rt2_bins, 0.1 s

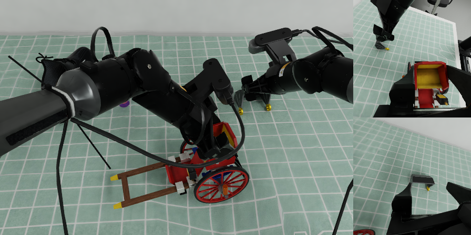R 496 -167 111, 63 8 -77, 24 -96 10, 95. L 306 -34 163, 7 -65 -76, -97 -23 11, 72. Camera 12 52 577, 63 -1 -77, -1 -100 1

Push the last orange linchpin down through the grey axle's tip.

0 130 130 122 130 141 125 7 129 123 128 123 124 119 177
